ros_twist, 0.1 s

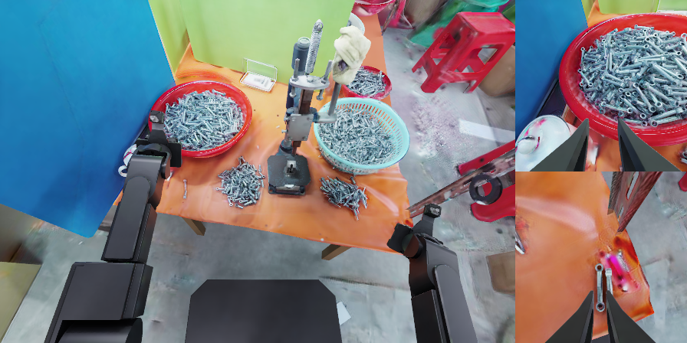R 379 -373 37, 48 -24 -85, -45 -89 0, 12. L 605 273 165, 84 11 -53, 1 -98 -18, 29. Base. Camera 217 24 674, 50 0 -87, 0 -100 0

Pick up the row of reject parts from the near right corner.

right_twist: {linear: {x: 0.022, y: 0.002, z: -0.021}, angular: {x: 0.00, y: -0.03, z: 0.01}}
right_gripper: {position: 0.012}
left_twist: {linear: {x: 0.000, y: 0.000, z: 0.000}, angular: {x: 0.00, y: 0.00, z: 0.00}}
left_gripper: {position: 0.029}
cmd_vel: {linear: {x: 0.000, y: 0.000}, angular: {z: 0.00}}
